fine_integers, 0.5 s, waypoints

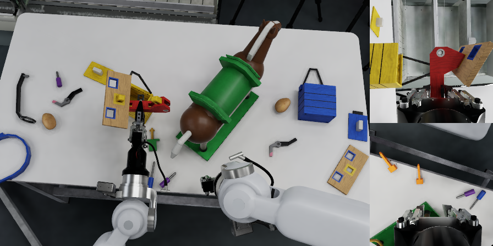R 391 -107 129, 33 14 -94, -30 95 4, 37. L 564 91 184, 100 0 9, -9 -3 100, 26. Camera 184 -41 1081, 35 1 -94, 4 -100 0
39113,-10661,12888,-4092,27585,1281,3738,56439,9096,18448,11661,11305,12702,2604

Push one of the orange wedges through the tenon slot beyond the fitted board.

38444,-14088,4867,-4880,27743,780,3684,56445,9117,18463,11653,11296,12691,0
